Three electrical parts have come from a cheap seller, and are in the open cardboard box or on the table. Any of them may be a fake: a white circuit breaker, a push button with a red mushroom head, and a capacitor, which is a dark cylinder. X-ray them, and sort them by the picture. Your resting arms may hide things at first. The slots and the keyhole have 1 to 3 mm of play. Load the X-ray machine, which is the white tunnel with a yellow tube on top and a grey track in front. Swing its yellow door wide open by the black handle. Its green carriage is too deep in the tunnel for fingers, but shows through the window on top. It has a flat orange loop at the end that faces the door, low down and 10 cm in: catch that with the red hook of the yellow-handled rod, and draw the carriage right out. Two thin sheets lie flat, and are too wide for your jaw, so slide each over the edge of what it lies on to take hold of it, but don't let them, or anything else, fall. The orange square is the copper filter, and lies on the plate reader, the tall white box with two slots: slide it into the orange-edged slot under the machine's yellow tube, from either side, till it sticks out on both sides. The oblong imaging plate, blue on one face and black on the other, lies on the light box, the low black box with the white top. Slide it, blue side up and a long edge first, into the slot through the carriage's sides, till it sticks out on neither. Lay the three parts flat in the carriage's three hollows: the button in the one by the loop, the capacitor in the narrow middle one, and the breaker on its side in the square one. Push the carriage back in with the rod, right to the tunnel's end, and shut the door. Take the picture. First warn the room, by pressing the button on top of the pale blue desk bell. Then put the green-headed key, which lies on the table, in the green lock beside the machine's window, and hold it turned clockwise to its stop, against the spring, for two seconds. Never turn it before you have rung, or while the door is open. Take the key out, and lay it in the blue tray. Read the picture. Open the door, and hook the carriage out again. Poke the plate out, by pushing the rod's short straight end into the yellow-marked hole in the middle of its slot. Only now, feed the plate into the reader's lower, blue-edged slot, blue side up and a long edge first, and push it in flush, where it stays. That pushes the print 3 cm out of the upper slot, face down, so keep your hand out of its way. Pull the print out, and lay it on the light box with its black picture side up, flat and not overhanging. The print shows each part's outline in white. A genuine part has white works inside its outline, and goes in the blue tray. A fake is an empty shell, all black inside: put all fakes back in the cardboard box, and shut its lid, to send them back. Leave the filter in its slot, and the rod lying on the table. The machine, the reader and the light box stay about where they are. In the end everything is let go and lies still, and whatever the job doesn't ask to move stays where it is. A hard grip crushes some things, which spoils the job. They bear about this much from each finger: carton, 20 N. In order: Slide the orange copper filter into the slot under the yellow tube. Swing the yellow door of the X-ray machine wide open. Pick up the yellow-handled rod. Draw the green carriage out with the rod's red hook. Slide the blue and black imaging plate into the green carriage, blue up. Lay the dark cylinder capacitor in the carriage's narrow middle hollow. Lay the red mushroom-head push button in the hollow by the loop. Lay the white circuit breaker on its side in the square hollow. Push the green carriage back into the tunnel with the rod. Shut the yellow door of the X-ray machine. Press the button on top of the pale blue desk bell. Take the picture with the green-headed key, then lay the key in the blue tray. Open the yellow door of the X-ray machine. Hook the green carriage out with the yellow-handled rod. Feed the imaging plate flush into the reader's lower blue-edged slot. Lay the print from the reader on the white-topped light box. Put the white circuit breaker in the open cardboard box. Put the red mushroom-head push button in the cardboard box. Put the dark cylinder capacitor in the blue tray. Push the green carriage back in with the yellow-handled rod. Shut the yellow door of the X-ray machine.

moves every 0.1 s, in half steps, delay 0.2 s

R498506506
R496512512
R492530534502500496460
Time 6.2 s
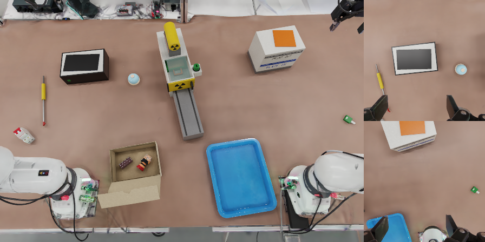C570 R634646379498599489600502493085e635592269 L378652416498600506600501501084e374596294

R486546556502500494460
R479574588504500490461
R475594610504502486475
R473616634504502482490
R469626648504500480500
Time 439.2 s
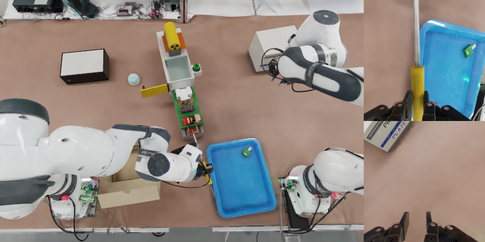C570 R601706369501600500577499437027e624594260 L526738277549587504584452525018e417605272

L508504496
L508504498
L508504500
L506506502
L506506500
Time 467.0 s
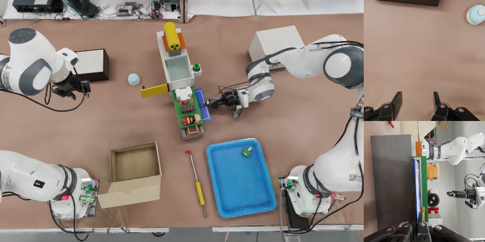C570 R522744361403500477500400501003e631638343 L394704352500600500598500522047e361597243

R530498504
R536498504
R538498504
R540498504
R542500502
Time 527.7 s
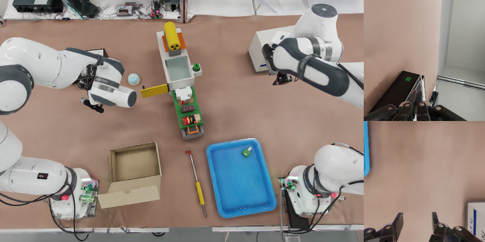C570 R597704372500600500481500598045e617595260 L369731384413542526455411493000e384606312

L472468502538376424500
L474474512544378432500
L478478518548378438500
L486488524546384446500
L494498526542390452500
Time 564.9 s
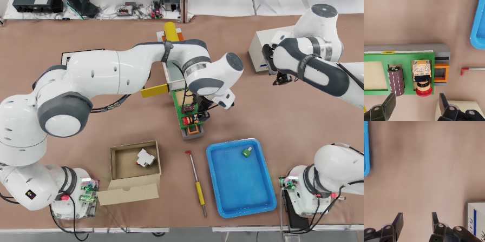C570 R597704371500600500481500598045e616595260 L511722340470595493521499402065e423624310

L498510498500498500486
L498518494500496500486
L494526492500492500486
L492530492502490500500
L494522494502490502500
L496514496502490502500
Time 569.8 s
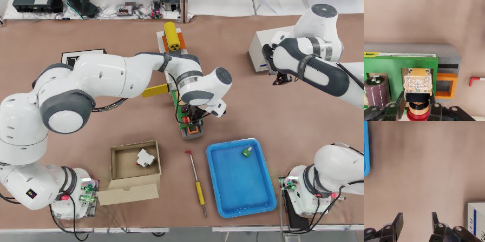C570 R597704371500600500481500598045e616595260 L506740338470595492525500403034e422625312

L458408460492498496490
L402418429488494496490
L349434409486490496490
R492500498 L303460391488484498490
R484500496498498498500 L275484385492478500490
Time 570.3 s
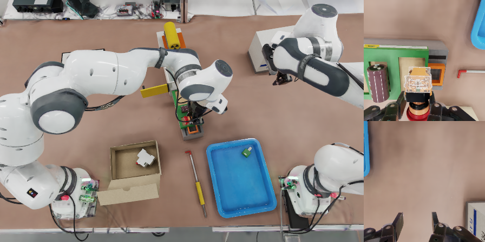C570 R597704371500600500481500598045e616595260 L503729332472595484529492405034e416618308

R460504492498498496522 L261504381500470502490
R436506488496496494522 L255514381506464506490
R398508479494494492522 L257522383514458508490
R366510477492492490510 L259524389520452510490
R334514473490492490500 L273528401528448510490
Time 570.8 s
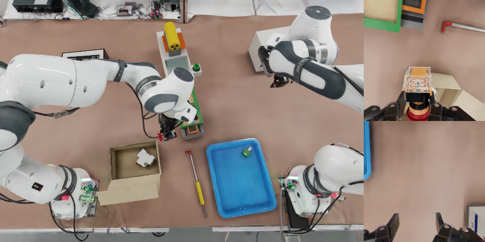C570 R591704369502600500480500598067e616595261 L471729309475592469546483413034e397600291

R314516469488492492500 L282530415532446510490
R300518469490492498500 L318536439534452508490
R296518473490492504500 L350540457534458506490e419510314
R296516477490496510500 L396536479530470504490e445514368
R290514481490498516500 L428534494524480502490
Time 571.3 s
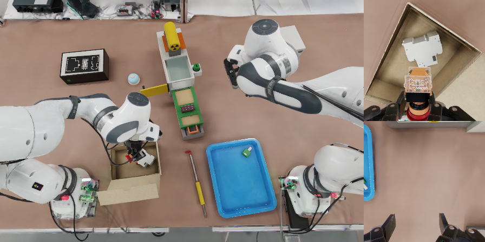C570 R560708360514599503474501597066e616596271 L440735291478592469569492428034e384593263

R284518479488502524500e545550742 L452522506518486502490
R280526475484506528500e507570720 L466514510514488500490
R302540473484508524500 L470508510512490500490
R322548477488508518500 L472506510510490500490
R362548487492508514500 L472506510510492500490
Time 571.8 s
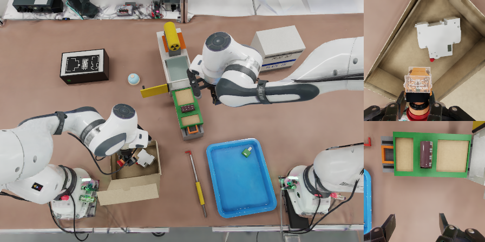C570 R525711354507600504473498596066e620600299 L435739289479594473573497431034e381594253

R392546499494508512500 L472506510510492500490
R432538512494508510500 L472504510510492502490
R458530518496506508500 L478500510510494500490
R476518520496506506500 L488494510508498500490
R482508520496504504500 L496492508506500500490
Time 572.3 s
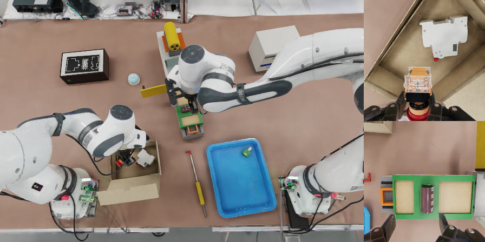C570 R508720350502600502475499597066e613608313 L431740289479594474575499434034e380594252

R484500518498504504500 L502494504
R482498516 L504496498
R484498516 L502500494
R484498514498504504500 L502502494
R486500512 L502502494
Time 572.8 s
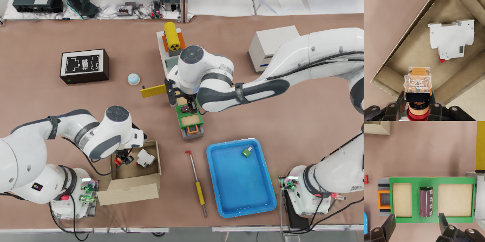C570 R507721350501600502475499597066e612610315 L431739291479595478575501434034e378595248

R490502508 L502502494
R494504504 L502502494
L502502494
L502502494
R504496496 L504502496
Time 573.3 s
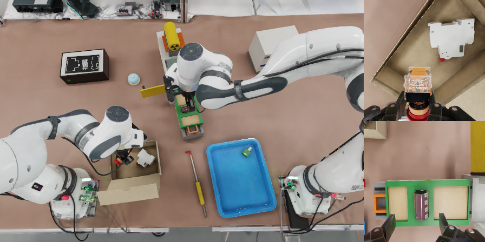C570 R505722352499600500477499597066e612611317 L431739291479595477575501434034e378595248

R504494496 L504502496
R506494498 L506502498
R508496500 L506502498
R508496502 L506500498
R508496502 L504500500
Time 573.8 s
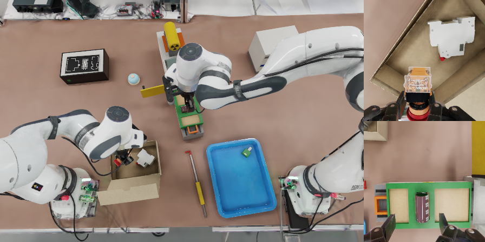C570 R504721352499600500476500597066e612612317 L430740290479595477575501434034e379595248

R506498502
R506498502
R504498500
R504498500 L498498504
R504498500 L498500504
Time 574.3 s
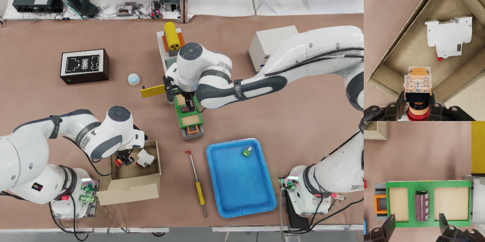C570 R505721352499600500477500597066e612612317 L431740290479595476575500434034e379594250

R504504500 L498504504
R504512502 L498508504
R504528502500500498486 L498522504
R504542504500500498486 L498534504
R502554504500500500486 L498548506
R494562502 L494560506
R486564498 L490566506
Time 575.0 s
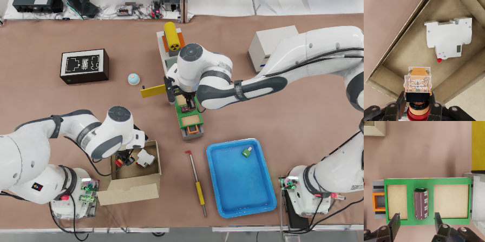C570 R507723353501600501476499597053e612612318 L432742290480595476576499435034e381594253

R482564494 L490568506
R480558494 L490564506
R480554494 L492562504
R480552494 L494554504
R482550494 L494546502
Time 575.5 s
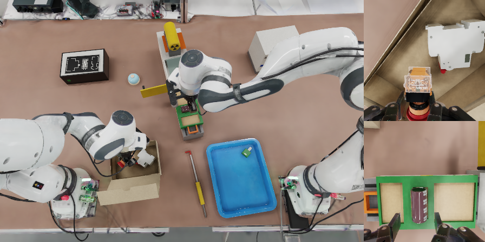C570 R508731354502600502476499597053e611614320 L431752290479595476576500435034e387593266

R482548494 L496538502
R482548494 L498530502
R482542494 L498524504
R482538494 L500522504
R484530494 L500520504
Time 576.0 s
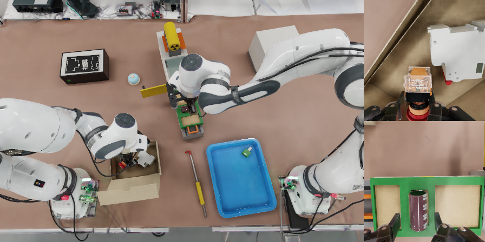C570 R508736354501600501476499597053e610616322 L431758290478594475576500435034e391595278

R484524496 L500518504
R484522496 L500516504
R484520496 L500514506
R484520496 L500510508
R486520496 L500508508
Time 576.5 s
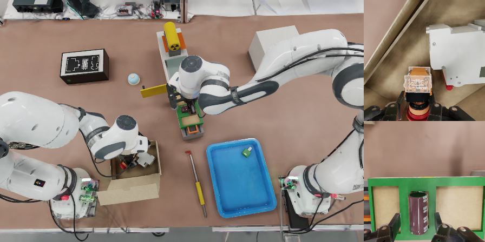C570 R507737353501600501476499597053e609618322 L431760290478594475576501435034e393595282

R488516496 L500506508
R492508500 L500506508
R494500502 L500504508
R496494506 L500504506
R498494504500500500460 L498504502502502498514
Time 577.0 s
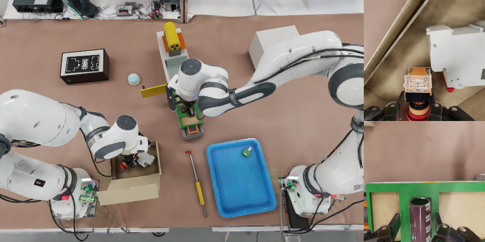C570 R506741352500600500476500597053e608619323 L431761290478595476576501435034e393596283

R500496502500500500460 L498502500502502498513
R502498498500500498460 L498502498502502498513
R504500498500500498463 L498500498502502500508
R504500498498500498471 L494500496
R504500498498500498471 L496500496
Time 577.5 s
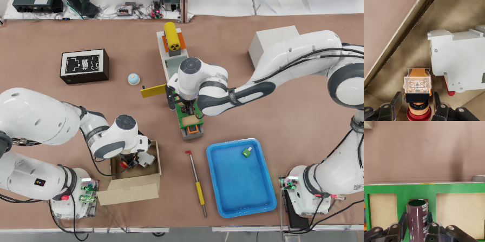C570 R505740353499600501477499597030e608619323 L431761291479595477575500434047e393596284

R504500498498500498471 L496500498
hold
hold
hold
hold
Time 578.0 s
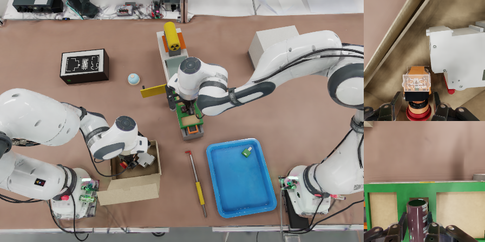C570 R506740353500600501477499597030e608619323 L431761290479595477575501434047e393596284

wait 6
R500492498 L500494502
R500486498 L500490504
R500470498 L502480504
R502454498 L504470506
R510438494500498500490 L504456508
R520428490 L504444512
R542430470502492500490 L506430516
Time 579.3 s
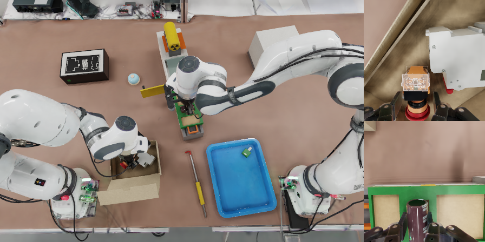C570 R504737352500600499477501597030e609618323 L431760290479595476576500435047e392595281

R562438452502488498490 L508418516
R590462425504486498490 L514400514502502498500
R613484407506486496490 L520386512
R625506397508488496490 L526364508506496498460
R633520395510490496490 L532348506510492498460
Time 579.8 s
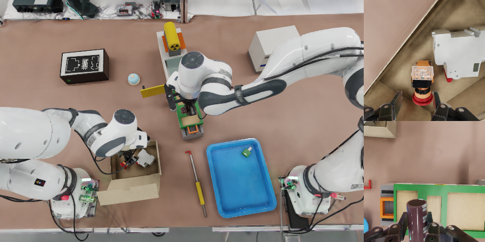C570 R508727342498600496471503596030e614611316 L431750293478595476577502436047e387594265

R633528403510494496490 L540332498514484496460
R631534415512498494490 L546324490518476496471
R618534435514502494490 L552320480520470494486
R596532471516502492490e473452316 L542364474514478494495
R588538485518504490490e497470392 L544366468512478492500
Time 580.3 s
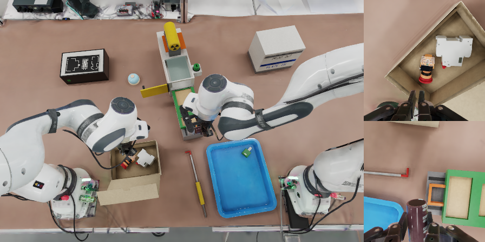C570 R523729319497600492466506594030e622600300 L436724297477596484584511446000e377597241

R570536506520502490490 L532410466504486492500
R570536486514506494490 L544394460504482490500
R572538464510508498490 L556376454504478490500
R582544436506512502490 L580364438506472488500
R589548411500512504490 L596360427508472486500
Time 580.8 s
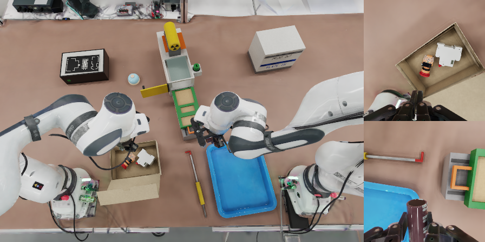C570 R535733313502600501467500595030e625595288 L441707297478597491590516460000e370603228

R589552403496512506490 L611386407508472486500
R587554403496512506490 L615414389508472486500e492512482
R572558420498510506490 L605446363506474488500e486516476
R562562436500510504490 L591466347504474488500
R546562460500506502490 L559478328500476486500
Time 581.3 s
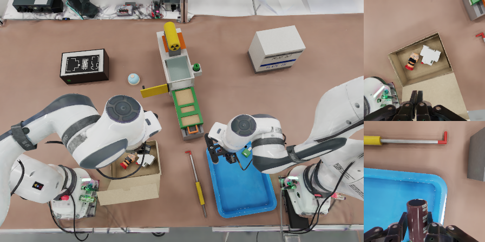C570 R548741297501600500474500596030e631595290 L460690286485599498597514482000e368606223

R534562482 L535480322500476486500
R524554498506504498490 L499490326502476484500
R518548508506504498490 L475498330502476484500
R514536512508500498490 L451524352502478484500e374592437
R514530514506500498490 L433548376502478482500e362602447
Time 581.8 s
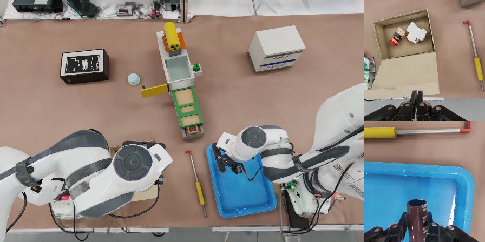C570 R552747290499600498477502597030e629595289 L467690258490600499600510501000e361612217

R516524514 L433568408500482484500
R516520512 L440580434500486482500
R514518512 L462574458498492484500
R514518510 L480566472498496486500
R514518508 L494544476496500488500
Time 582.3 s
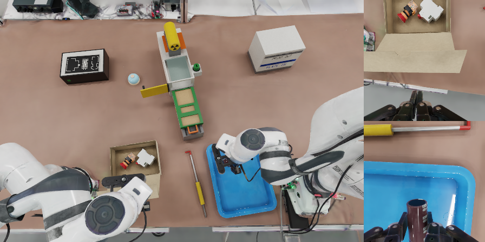C570 R552749291500600499477501597030e626594286 L456704242494600502599505514000e346623211

R512514506 L502526474494502488500
R508510502e490502498 L506506470492504490500
R504504500 L506494468492504490500
L506488468492506490500
R498496498 L508488466492506490500
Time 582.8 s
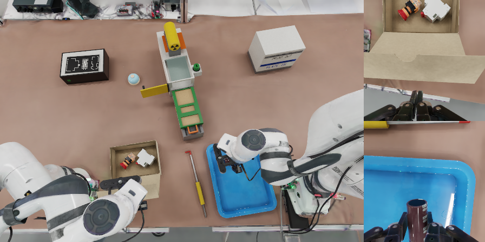C570 R554751292500600501476500597030e623594284 L454712244496600504598503517000e342627209

R498496498 L506488466492506492500
R498496498 L506488466492506492500
R498496498 L504488472494506492500
R496496498 L502488482496506494500
R496496496 L500490492498504496500
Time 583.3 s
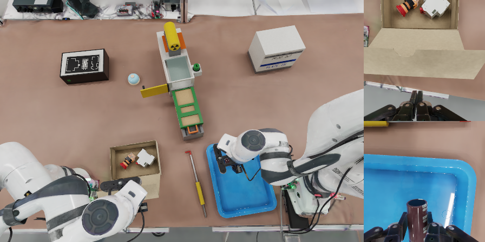C570 R554751292501600501476499597030e623594284 L455712240498600501599502516000e341627209

R496496496 L498494500
R496496494 L496498504
R496496496 L494502504
R498496496 L494502500
L496502498
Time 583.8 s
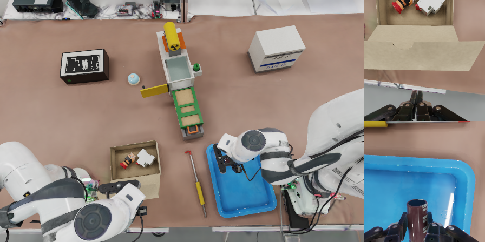C570 R554751292500600501477499597030e623595285 L456710240501600501599499515000e339629209

hold
hold
R504502502
R504502502
hold
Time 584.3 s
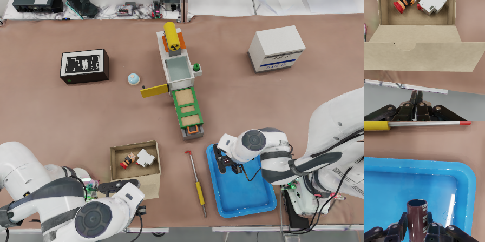C570 R553751292500600500477500597030e624595286 L455710240500600500599500515000e339629209

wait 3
R500502502 L504506500
R500504502 L504514500
R500512502 L502530504
R500518502 L502546506
R498524502 L502566512
R498530506 L506578518
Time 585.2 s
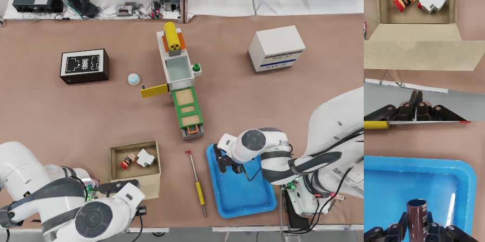C570 R554751291500600499478501597030e623595284 L455712239500600499599500515000e340630208

R500534514510496500490 L506578518
R504536524516494500490e415512357 L504574516
R508536532518494498490 L504560510
R514538538518496496490 L504546506
R512532538514498496490 L504532502
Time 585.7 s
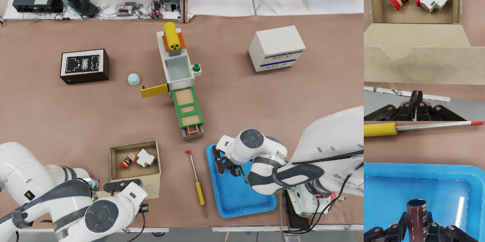C570 R552755287499600494478505597030e616595274 L455724241500600501599500515000e342631206

R508526534510498498490 L504520500
R504520528508498500490 L502516498
R502518524506498500490 L502514498
R504518522 L502512502
R504518522506498500490 L502512504
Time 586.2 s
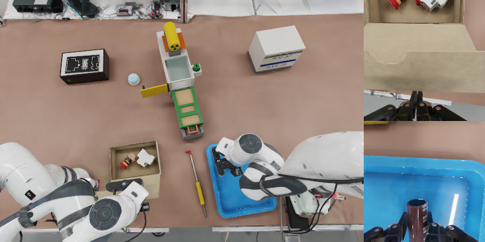C570 R553758289500600498477502597030e609597265 L455726242500600501599500515000e344630206

R504518524506498500490 L498508512
R504518524506498500490 L498504520
R504516524508498498490 L496490536
R504514524508500498490 L494476548
R506512522508500498490 L492460560
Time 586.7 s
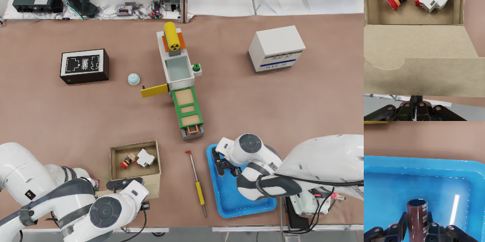C570 R553759289500600497477503597030e607598264 L455727244500600501599500515000e344629207

R506512520506500500490 L486450568
R506512520506500500490 L482446570
R504510518e482510476 L480446570
R504508514504498498517 L478452572
R500504510504498498517 L478456574
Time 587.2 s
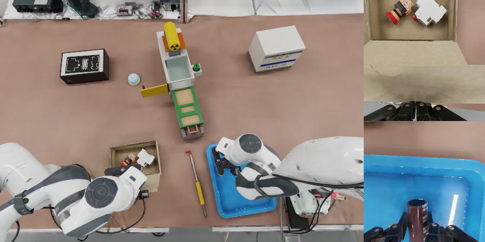C570 R554760291500600499477501597030e606598263 L455719254502600499599498515000e346627208

R498500502502498500517 L478464576504502504500
R498498496500500500511 L476468578504500504500
R500498494 L476476578504500504500
R502498496 L476480578504500506500
R502496496 L474486580504502506500
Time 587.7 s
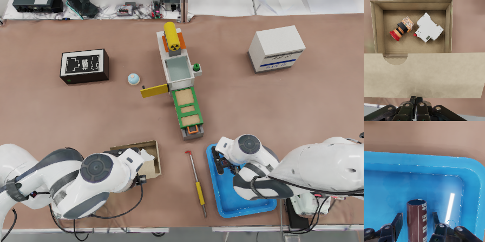C570 R553761293501600502476499597046e604600260 L453712266502600498599498515000e349624208

R504496496 L476492582504502506500
R504494494 L475502586504502506500
R504492494 L477510588502500506500
R504490492 L479524590
R504488492 L481536588
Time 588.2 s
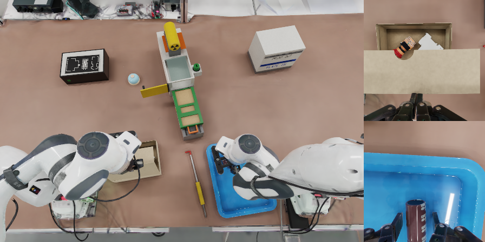C570 R553760293500600502477498597046e604599260 L450711280502600500599498515000e356622207

R506486490 L484548582
R506486486 L486556574
R508486482 L488564562500504506500
R510486478494502500500 L490572554500504506500
R512486478494502500500 L494572542500504506500
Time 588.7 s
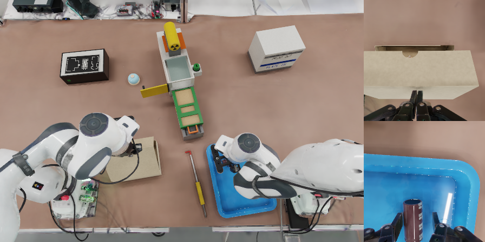C570 R552759295501600504476497597046e606599260 L447718295502600500599498516000e367616211

R512486476492502500500 L498572532
R514488476492502500500e534484532 L502558520
R514490474492502500500e534486532 L504548510e542472540
R514490474492502500500 L506530504e528484524
R516492476494502498500 L506518502
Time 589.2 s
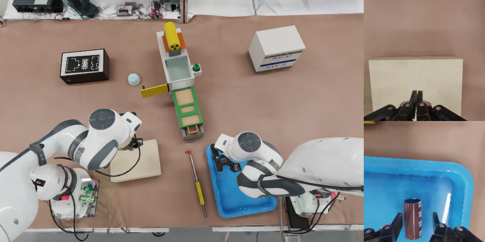C570 R552756295500600503476497597046e610597261 L446728301500600500599500515000e375609219

R516494476494502498500 L506510502
R518496474494502498500 L508506500
R518498474494502498500 L508506500
R520500476494502496500 L506506500
R522500478494502496500 L504504500
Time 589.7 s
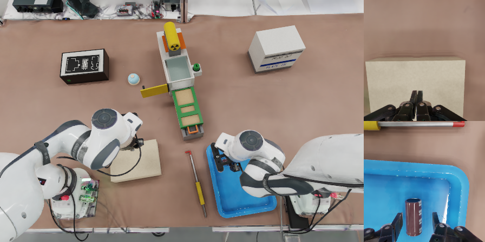C570 R551752295498600503475497597046e614596262 L446730302500600500599500515000e378607221

R522498482496504496500 L502504500e508504496
R522488486496504496500 Le508504494
R524478492498502494500
R516462496504512494516
R504450498508522494516 L504494498
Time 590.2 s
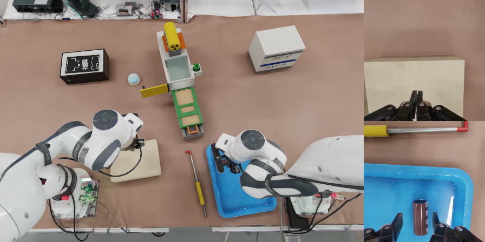C570 R551750291498600498477501597046e618595258 L446731302500600500599500514000e379607221

R480446490512548494516 L504494498
R464450482514570494500 L502496498
R442464464514596494500 L498498498
R430480450512612494500 L496498496e502512484
R426494438508622496500 L496498496e502514482
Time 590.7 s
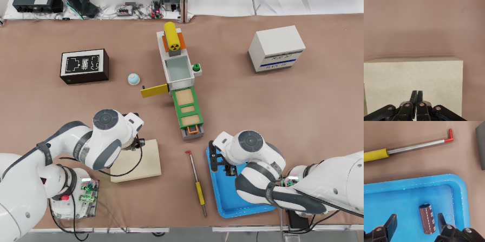C570 R542740287497600501506499600062e622598244 L447731302500600500599500514000e380608221

R426504432504628496500 L496498500
R434508426500628496500 L496496504
R442510422500626496500 L496494506
R452516428498614494500 L496494504
R460524436500604494500 L496496504
